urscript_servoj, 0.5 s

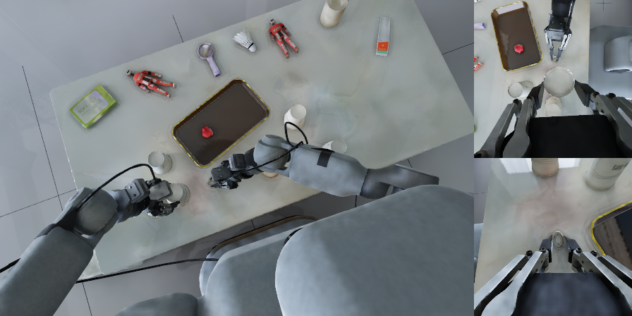R joints -51 69 -25 84 -10 -27 -39, 289 114 11, 5 59 -81, 100 -8 0, 23. L joints 43 -8 29 -118 -24 21 37, 270 228 175, 7 -41 -91, -98 -17 0, 55. Camera 121 85 1156, 19 -6 -98, -32 -95 0
servoj([-0.8857, 1.2040, -0.4435, 1.4656, -0.1686, -0.4675, -0.6824]) # right
rq_move(196) # right
servoj([0.7433, -0.1374, 0.5038, -2.0511, -0.4122, 0.3687, 0.6389]) # left
rq_move(114) # left

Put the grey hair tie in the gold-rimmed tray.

servoj([-0.8839, 1.1819, -0.4380, 1.5326, -0.1640, -0.5137, -0.6999]) # right
rq_move(204) # right
rq_move(122) # left
